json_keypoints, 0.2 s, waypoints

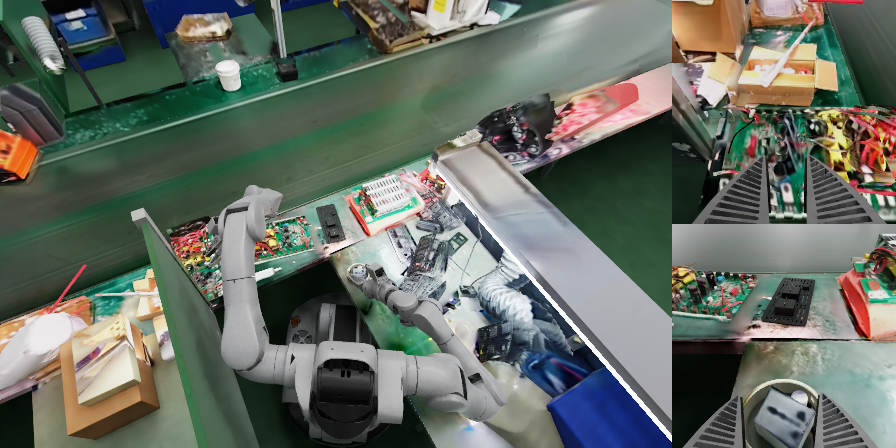R 460 -38 45, 66 44 -61, 55 -83 -1, 68. L 433 517 120, -35 59 -73, 86 51 0, 34. Camera -200 15 1346, 56 3 -83, 7 -100 1
{"right": {"points": [380.7, -91.2, 118.8, 435.0, -1.4, 45.7, 484.0, -75.0, 45.1]}, "left": {"points": [474.5, 446.5, 207.8, 455.8, 531.0, 120.4, 409.3, 503.3, 120.4]}}

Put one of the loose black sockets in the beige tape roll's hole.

{"right": {"points": [380.0, -92.1, 116.7, 432.0, 0.5, 43.3, 485.1, -79.0, 42.8]}, "left": {"points": [474.8, 446.6, 207.8, 456.6, 531.5, 120.4, 408.8, 503.0, 120.4]}}
